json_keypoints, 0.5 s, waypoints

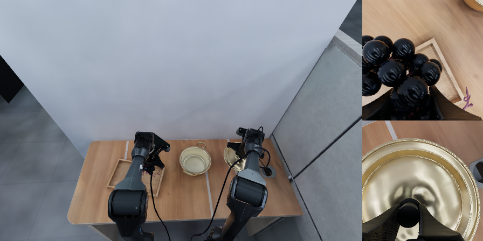R 354 -298 152, 21 -9 -97, -39 -92 0, 22. L 319 138 143, 10 -1 -99, -62 -78 -5, 34. Camera -123 29 952, 66 -3 -75, -2 -100 3
{"right": {"points": [328.2, -287.1, 268.3, 362.2, -278.6, 151.5, 345.7, -317.7, 151.6]}, "left": {"points": [307.1, 140.0, 262.3, 302.7, 117.5, 141.5, 335.9, 159.4, 144.3]}}

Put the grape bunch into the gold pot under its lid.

{"right": {"points": [328.0, -286.9, 268.1, 357.8, -288.8, 151.4, 350.0, -307.2, 151.5]}, "left": {"points": [316.2, 71.4, 290.0, 332.6, 56.5, 171.6, 344.0, 72.9, 172.8]}}
